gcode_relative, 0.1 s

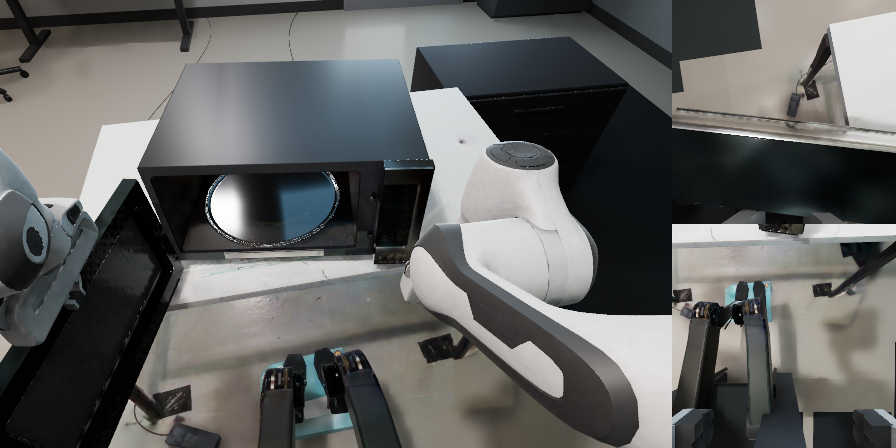R 323 -255 302, -1 0 -100, 1 -100 0, 77. L 413 336 313, 0 0 -100, 99 -16 0, 0. Camera 11 -8 854, 67 -10 -74, -15 -99 0

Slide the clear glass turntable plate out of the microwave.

T1 G91 G1 X4.3 Y4.6 Z-2.2 A-0.1 B-0.8 C3.2 S51.4
T2 G91 G1 X-1.7 Y-11.7 Z0.0 A0.0 B0.0 C2.4 S40.0
